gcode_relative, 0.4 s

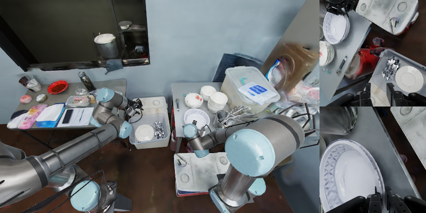R 400 -227 49, 47 -31 -83, -71 42 -56, 11. L 465 154 235, 28 -45 -85, -45 72 -53, 31. Camera -97 50 971, 62 -3 -78, -7 -100 -1

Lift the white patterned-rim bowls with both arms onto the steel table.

T1 G91 G1 X0.4 Y0.1 Z0.1 A0.0 B0.0 C0.0 S0.0
T2 G91 G1 X0.0 Y0.0 Z0.0 A0.0 B0.0 C0.0 S30.6
